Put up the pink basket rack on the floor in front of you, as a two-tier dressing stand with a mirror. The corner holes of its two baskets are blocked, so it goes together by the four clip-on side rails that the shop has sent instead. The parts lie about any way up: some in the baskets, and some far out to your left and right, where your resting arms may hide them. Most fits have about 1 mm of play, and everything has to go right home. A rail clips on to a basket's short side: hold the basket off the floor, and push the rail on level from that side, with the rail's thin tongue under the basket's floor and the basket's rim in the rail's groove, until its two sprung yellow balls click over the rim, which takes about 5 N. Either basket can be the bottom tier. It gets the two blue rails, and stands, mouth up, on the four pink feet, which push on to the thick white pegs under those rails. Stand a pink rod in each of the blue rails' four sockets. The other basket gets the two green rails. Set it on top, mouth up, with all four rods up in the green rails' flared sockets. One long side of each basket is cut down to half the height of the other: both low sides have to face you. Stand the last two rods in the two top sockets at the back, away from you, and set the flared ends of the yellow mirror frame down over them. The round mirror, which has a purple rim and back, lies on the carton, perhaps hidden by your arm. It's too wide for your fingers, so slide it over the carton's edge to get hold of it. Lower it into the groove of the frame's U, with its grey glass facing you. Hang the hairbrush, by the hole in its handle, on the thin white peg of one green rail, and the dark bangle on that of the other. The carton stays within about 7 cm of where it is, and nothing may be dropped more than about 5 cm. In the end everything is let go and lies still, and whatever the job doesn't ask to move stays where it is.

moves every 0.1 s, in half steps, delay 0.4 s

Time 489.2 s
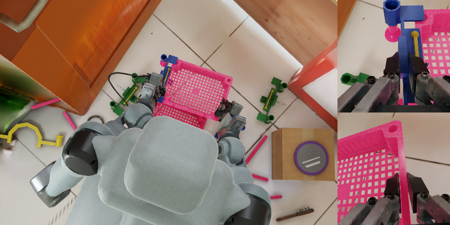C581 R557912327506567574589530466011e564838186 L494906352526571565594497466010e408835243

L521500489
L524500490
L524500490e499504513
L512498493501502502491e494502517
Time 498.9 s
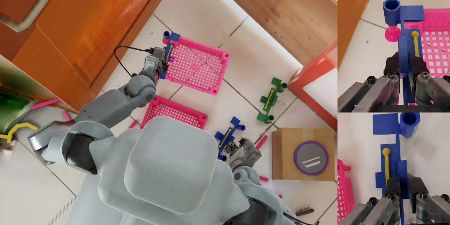C581 R564937288497584555577537448010e610814195 L496906376526571565594499465010e404837276

hold
hold
hold
hold
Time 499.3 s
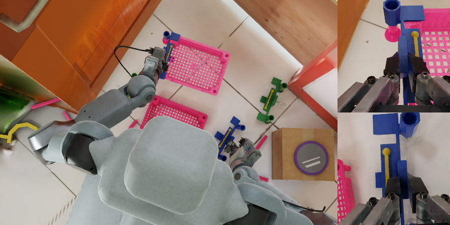C581 R563937288497584555577537448010e615812203 L496906376526571565594499465010e404837276

R497470499
R494440500499498498491
R465436514499486492491
R437446526497478488491
R420464526495474487491
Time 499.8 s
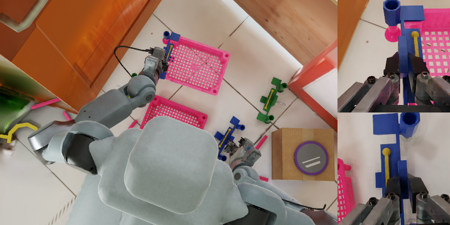C581 R564934287498584554578535448010e617811204 L496906376526571565594499465010e404837276

R422476525496472484491
R424482526495472483491
R425484524495474483491
R429484527497476486491
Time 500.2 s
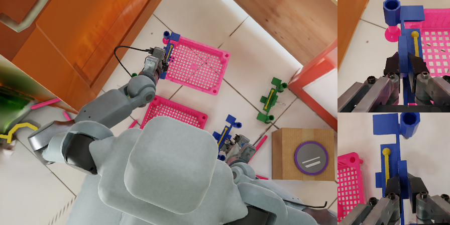C581 R556926289499586550586526457010e617812207 L496906376526571565594499465010e404837276

R439488520497478488491
R456490518497482488491
R474492511498490494491
R479494511500492496491
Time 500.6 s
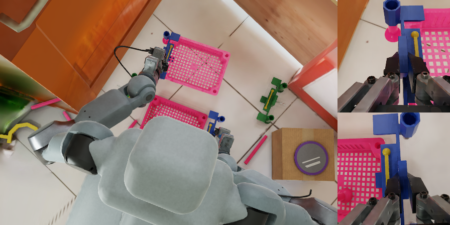C581 R542924293501589546596513473010e612820214 L496906376526571565594499465010e404837276

R480496508500492494491
R473494509498492496491
R482494509498494496491
R484496509500494496491
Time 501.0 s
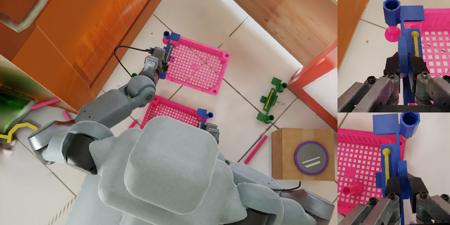C581 R536923295503589545598506482010e608826220 L496906376526571565594499465010e404837276

R483496507500494496491
R485496506498494496491
R484496509498494496491
R490498506
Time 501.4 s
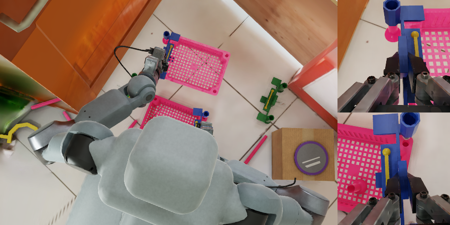C581 R532922296503590544599503487010e606828223 L496906376526571565594499465010e404837276

R495498504
hold
hold
hold
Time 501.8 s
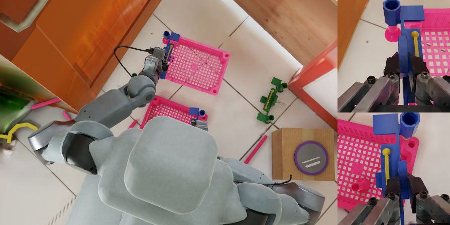C581 R529922297504590543600500491010e604830225 L496906376526571565594499465010e404837276

R478500520
R454500536
R440498548503502501491
R446500548
R447502545
R448500547
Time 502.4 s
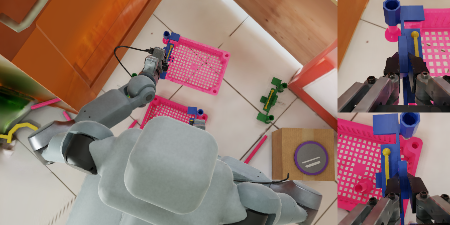C581 R525922300504590543600500491010e600833228 L496906376526571565594499465010e404837276

R448502547503502501491
R451502544
R472504527
R491512515e480510498
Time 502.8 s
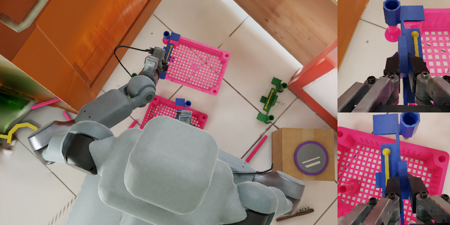C581 R513922309504590543600500490010e590840235 L496906376526571565594499465010e404837276

R500522506e485508491
R497520499
R497514499
R498508501
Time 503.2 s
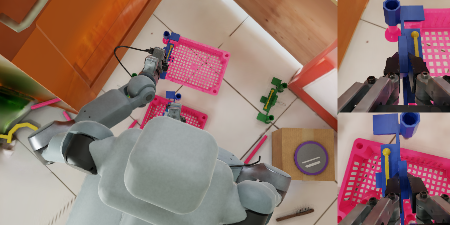C581 R507922315504589545599501490010e582843240 L496906376526571565594499465010e404837276

R496508500
R496508500
R495508498
R497510497
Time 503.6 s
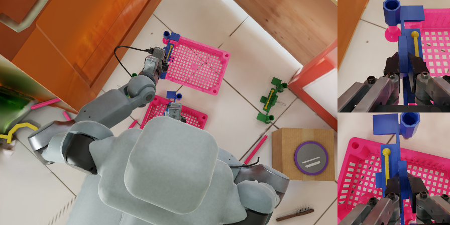C581 R507926315504590544599500489010e581843239 L496906376526571565594499465010e404837276

R497514497
R496518495
R498522494
R497516493
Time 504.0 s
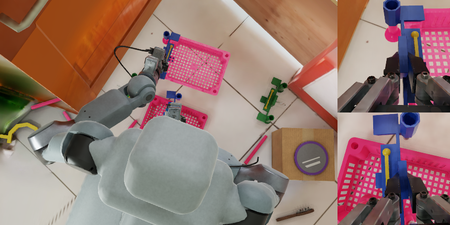C581 R507927316504589545599501489010e581843239 L496906376526571565594499465010e404837276

R496518491
R496514495
R497514497
R497514497
